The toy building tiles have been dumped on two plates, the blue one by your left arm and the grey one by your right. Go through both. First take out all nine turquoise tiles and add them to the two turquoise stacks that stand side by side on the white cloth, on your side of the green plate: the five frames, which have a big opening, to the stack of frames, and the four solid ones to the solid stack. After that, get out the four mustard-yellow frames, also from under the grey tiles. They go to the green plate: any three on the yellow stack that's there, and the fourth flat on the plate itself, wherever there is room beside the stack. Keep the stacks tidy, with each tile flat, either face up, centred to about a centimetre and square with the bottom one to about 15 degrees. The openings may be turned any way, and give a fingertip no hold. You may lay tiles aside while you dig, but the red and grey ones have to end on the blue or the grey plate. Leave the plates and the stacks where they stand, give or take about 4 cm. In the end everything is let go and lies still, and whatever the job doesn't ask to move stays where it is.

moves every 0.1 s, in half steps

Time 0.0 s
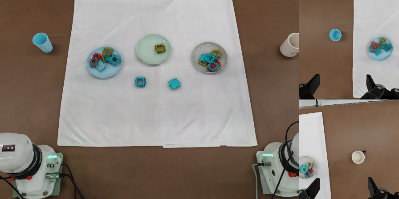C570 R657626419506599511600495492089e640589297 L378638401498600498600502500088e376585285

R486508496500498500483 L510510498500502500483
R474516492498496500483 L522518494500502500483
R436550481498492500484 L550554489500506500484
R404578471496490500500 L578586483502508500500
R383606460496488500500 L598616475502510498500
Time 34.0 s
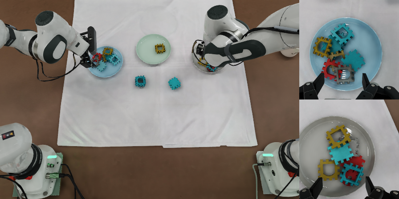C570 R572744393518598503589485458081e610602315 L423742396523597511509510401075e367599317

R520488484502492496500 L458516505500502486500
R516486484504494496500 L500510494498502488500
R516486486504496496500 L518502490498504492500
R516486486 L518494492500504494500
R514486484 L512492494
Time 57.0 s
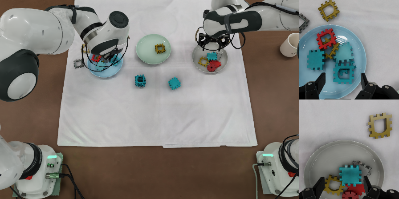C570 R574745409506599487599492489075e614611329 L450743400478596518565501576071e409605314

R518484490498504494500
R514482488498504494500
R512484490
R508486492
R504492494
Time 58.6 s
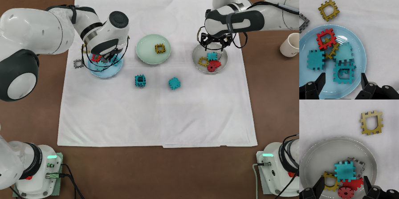C570 R576743407509599486599489487075e614610328 L450743400478596518565501576071e409605314

R500546498492496494490 L490546504486498492507
R502558496492496494491 L488558506488500492493
R500564498492498496500 L490564512492502494487
R500554504 L496556510494502496488
R498542510 L504546506496504498500
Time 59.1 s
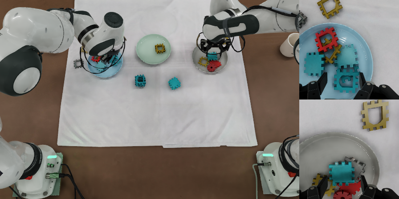C570 R578750404512598481598486489065e613613331 L446750401481597514564502577064e409608318

R494530516 L510534504
R492524516 L512524508
R492518518 L512516508
R492514516 L510512510
R492512516 L510512510
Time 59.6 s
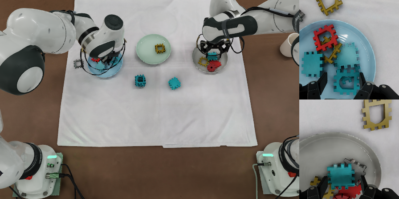C570 R578753404512597481598485489065e612614332 L446753400481597513564502577064e409609319

R492512516 L510512510
R492512516 L510512510
R492512516 L510510510
R492512516502500500465 L508508508498502498465
R494508512500500500465 L504504504498500500465
R496502508500500500465 L500496502498500500467
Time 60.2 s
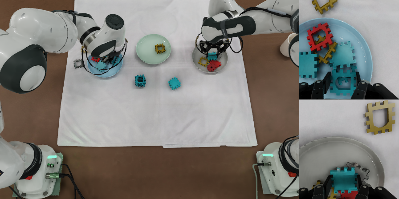C570 R577754405512598482598486489050e612616333 L448754402482597513565502576050e410611320

R500494502500500500480 L498490500498500500479
R502480498500500500480 L498478496498498500479
R504466496500500500480 L498466494498498502479
R504454494 L496454492
R504442490 L494442490
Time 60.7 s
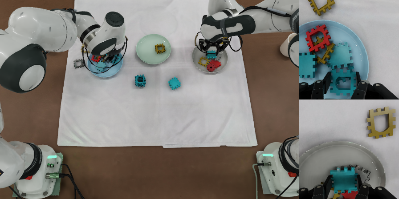C570 R576752408511598483598487489050e611616332 L448752403482598513565502576050e409610320

R490436474500508498490 L506434474496508500490
R477434456500516498490 L519432460494518500490
R433432419506536498490 L553426423486540498490
R398430385512554498490 L582422389480558496490
R372436356514566500490 L600428365476572492490
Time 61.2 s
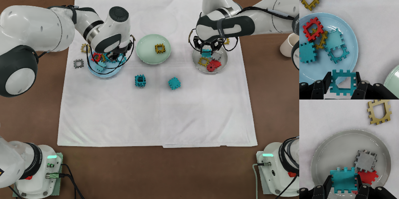C570 R565744403511599487594485470050e609611327 L460743396488599510580504559050e407606316

R360442342516572504490 L604434357478578492490
R364452340516576508490 L600452357480580490490
R372462346516578510490 L596468361482580490490
R378474354514578510490 L568486387486566492490
R380484358512580512490 L543498413490550494490
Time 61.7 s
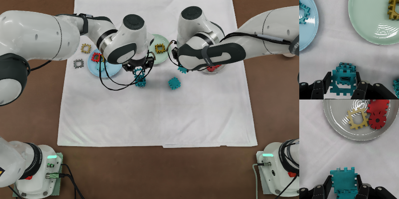C570 R534739378505600497571494430050e602604313 L484737373499600501599501513050e407602311

R410494385508564512490 L511500450496528498490
R439502409506550510490 L492500474498514500490
R481498448502532506490 L484498488
R508494474498520504490 L482498492
R520492488498512504490 L484498490
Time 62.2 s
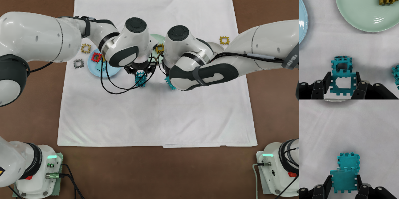C570 R521740366502600501552500415050e598604307 L485737369500600499600500504050e407602311

R522490492498508504490 L486498488
R518490486496506504490 L488496488
R516492482496506504490 L490494490
R514490480496504504490 L492490494
R512488484 L494490496
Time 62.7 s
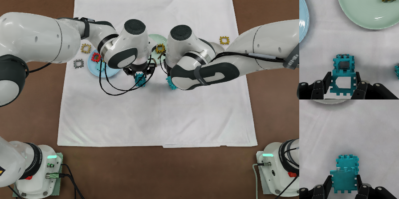C570 R523740365501600500550500413050e598603307 L484737368500600499600500504050e407602311

R510488490 L496492500
R506490496 L498496500
R500496500
hold
R496506502 L502504500
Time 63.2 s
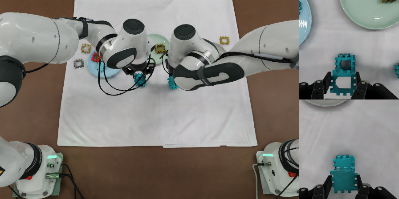C570 R524738364500600500549500413050e600601305 L483736368500600499600500504050e406601309

R496506502 L502504502
R496506502 L502502502
R496506502 L502502502
R496506502 L502502502
R496506502 L502502502
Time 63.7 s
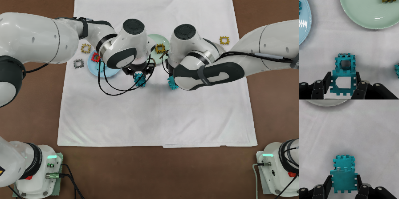C570 R524738364500600500550500413050e600601305 L483736368500600499600500504050e406601309

R496506502 L502502502
R496506502 L502502502
R496504504 L502502502
R494502504 L502502502
R494500506 L502502502
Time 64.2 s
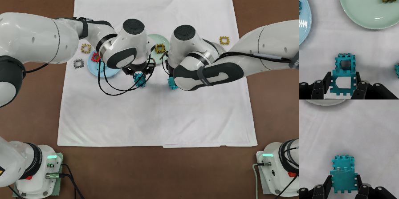C570 R524739364500600500550500413050e600602306 L483736368500600499600500504050e406601309

R494498504 L502502502
R496498504 L502502502
R498498502 L502502502
R500500502 L504502502
L504502502
L504502502
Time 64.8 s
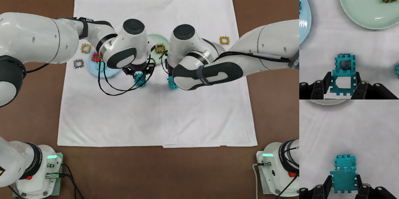C570 R524739365500600500550500413050e600602306 L484736368500600499600500504050e406601310

hold
hold
hold
hold
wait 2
R510514506498500502490 L498518512
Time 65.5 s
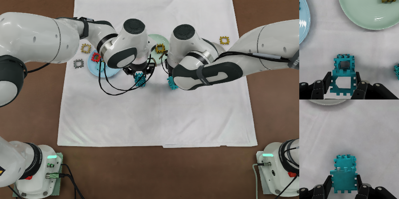C570 R524739365500600500550500413050e600602306 L484737368500600499600500504050e407602310

R518530512496500504490 L498536526500500504490
R518544512 L498548526
R512552508 L500556522
R504548500 L500550516
R498538494 L502540512504504502490
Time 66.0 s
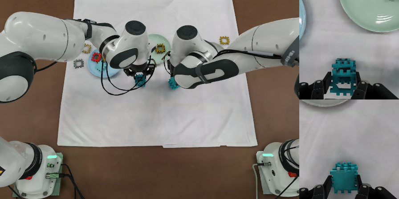C570 R526746367499600498550498413050e598605309 L484744370499600496600501506050e409605314

R496522494 L500522512506504502490
R496508496 L500510512508504502490
R496500498 L498500514508504502490
R496498500 L498498514508504502490
L496498512508504502490
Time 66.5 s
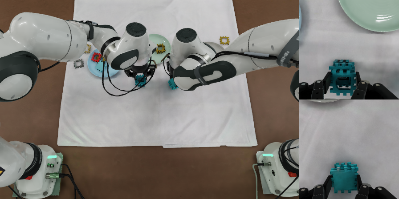C570 R526748366498600498550499413050e597606310 L484746370500600496600501506050e410607316

L494500512508504504490
R502502496500500502520 L494502508506504504520
R504506496500500500520 L496506504504502502520
R504504496500500500520 L498502502502500500520
R506502496500500500513 L498500502502500500512
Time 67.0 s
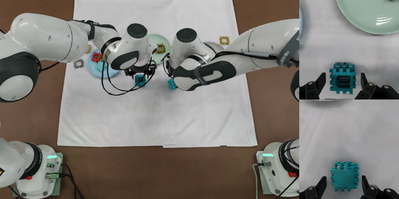C570 R525748366498600498550500413069e597606310 L484747371498600499600502504070e410607315

R506492498 L498490500
R506482496 L496480500
R506466496 L496464500
R506450496 L496450498
R514448500500490500505 L472448502502508500505
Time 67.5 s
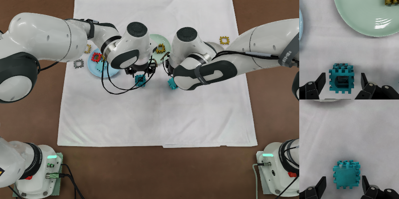C570 R524746367496600499550501413070e598605310 L485744372499600501600501504070e409606314

R524454502498480498505 L448450505502514498505
R546464515498454496505 L388462518508536492500
R564472527500432496500 L332472532514554488500
R576480535500416496500 L289486539520566486500
R581484539502408496500 L269494535522570486500
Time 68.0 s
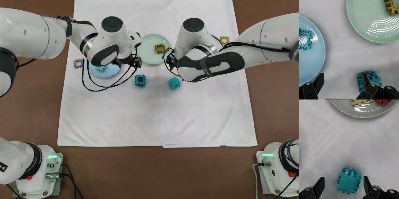C570 R530741373495600498577503436075e603603311 L465740382506599509597496478075e399600312

R583486539502406494500 L270506529526572488500
R583486537504404494500 L282514523528572490500
R582488535506404492500 L330520512522556492500
R582488535506402492500 L374522502518542494500
R582490535506402492500 L434512493510524496500
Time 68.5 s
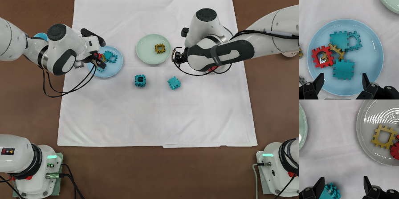C570 R541741382495600498599505486075e608603315 L431744390516597520583497445075e383596312

R582492535504402492500 L480504488504514496500
R583494537504402492500 L504500486500508498500
R583496537504402492500 L510498488
R581502539504402492500 L504498490
R579506539504402490500 L498500492
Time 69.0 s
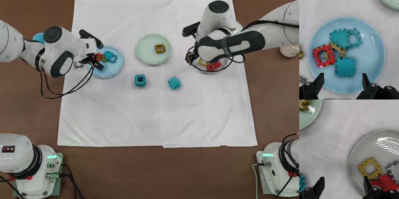C570 R553742391495600499588505547075e614603319 L429744389518596521580498440075e381596313

R577512539504402490500 L496500494
R573518539502404490500 L494500494
R560522531502422492500 L492500496
R548524525500440492500 L494498496
R528518516502462492500 L496498498
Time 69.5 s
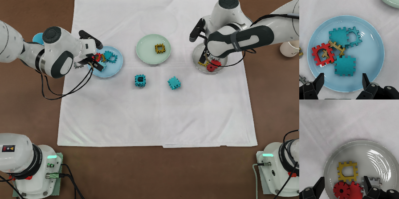C570 R565744398497600499549502587075e619604323 L429745388519596520579497439075e381596313

R514512510502478494500
R504506508502488494500
R502504508502494494500
R504504510502496494500
R506504510502496494500
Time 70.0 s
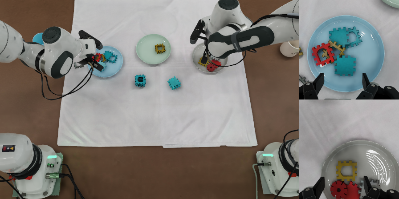C570 R566745398498600499543501590075e620604323 L429745388519596520579497439075e381596313

R506504510
R504504506
R502502504
hold
hold
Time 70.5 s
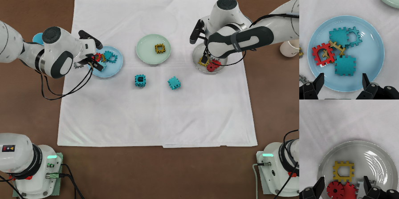C570 R566745400500600500542500591075e620605324 L428745388519596520579497439075e381595313

hold
R500498496
hold
hold
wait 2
L506522504498498500490
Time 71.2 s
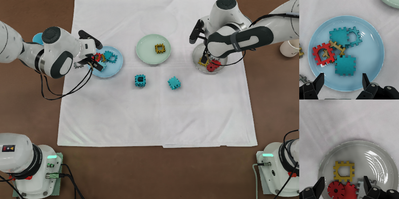C570 R566745399500600500543500590075e619605324 L428744388519596520579497439075e381596313

L514546508498496500490
L516558512498496500490
L518566516
L518562518
L514554522
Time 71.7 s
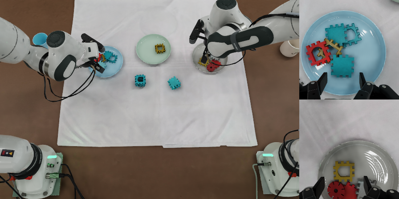C570 R566745399500600500543500590075e619605324 L430750387518596520580498440064e384598316

L510546524
L510538522
L508530520
L508526518
L506522516
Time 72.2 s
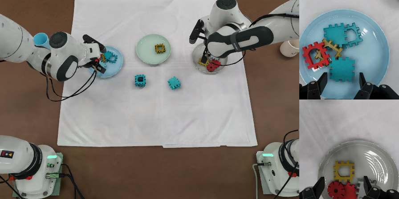C570 R566745399500600500543500590075e619605324 L430753388518596520580497440064e385600319

L506520514
L504520514
L504522514
L504520512498500500465
L504516510500500500465
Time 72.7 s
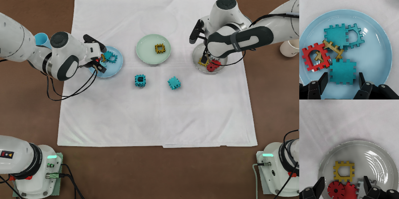C570 R566745399500600500543500590075e619605324 L431754389518596520581497441063e386601320

L504504506500502500467
L502494502500502500480
L500480496498500502480
L498466494498500502480
L498450494
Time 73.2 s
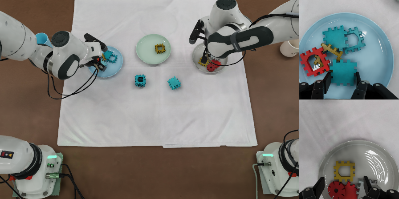C570 R566745399500600499543500590075e619605324 L431755391518596520581497441050e386602322

L496436492
L512432482498502502490
L526432474498504504490
L577434455494510510490
L621436440492516514490
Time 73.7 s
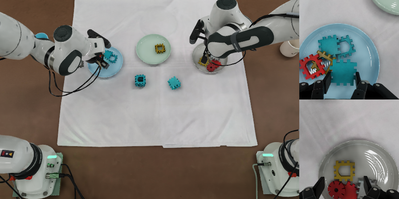C570 R566745399500600500543500590075e620605324 L439747390518597518579497438050e387599316

L659436432492522516490
L675438434492524516490
L669446438492524518490
L661456446492524518490
L659468450492524516490
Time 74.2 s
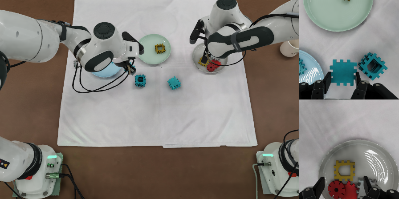C570 R566745399500600500543500590075e620605324 L473738377511599511568501427050e399599311

L665480452490524516490
L673492452488524514490
L679498453488524514490
L683504453488524512490
L685508451486524512490
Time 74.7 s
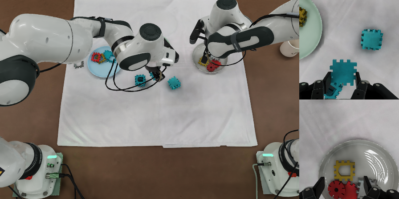C570 R566745399500600500543500590075e620605324 L501736368504600506558502418050e411606313

L653512462488518510490
L618514472490514508490
L570508487492508504490
L532500496494504502490
L510488502
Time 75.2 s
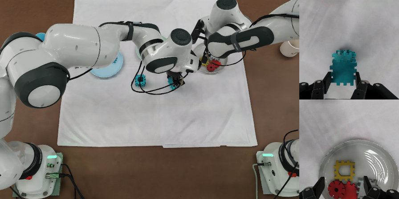C570 R566745399500600500543500590075e620605324 L522741363500600501551501414050e425620317

L500480500
L498476496
L496476492
L498480490496504502490
L496484490
